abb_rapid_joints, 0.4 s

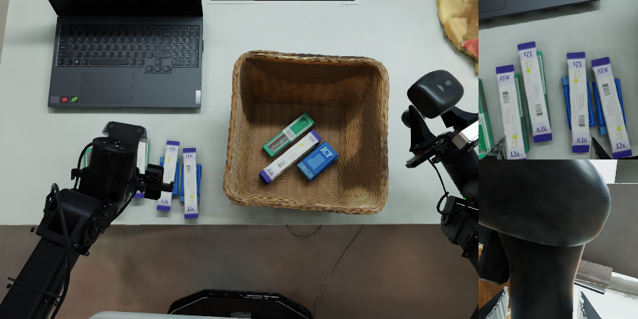R joints -16 111 54 75 -48 13, 496 -295 224, 81 57 17, 58 -82 0, 46. L joints -18 86 76 -52 -9 -8, 360 226 166, 48 0 -88, -10 -99 -5, 57. Camera 214 24 914, 23 1 -97, 6 -100 0
T_ROB_R: MoveAbsJ [-15.8,111.0,54.2,74.8,-48.4,12.7], vmax, fine, tool0;
T_ROB_R: g_MoveTo 46.4;
T_ROB_L: MoveAbsJ [-18.4,86.3,76.3,-51.8,-8.9,-7.7], vmax, fine, tool0;
T_ROB_L: g_MoveTo 56.7;

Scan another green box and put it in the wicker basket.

T_ROB_R: g_MoveTo 0.9;
T_ROB_L: MoveAbsJ [1.0,81.7,56.4,-33.7,-2.1,-0.3], vmax, fine, tool0;
T_ROB_L: g_MoveTo 56.8;
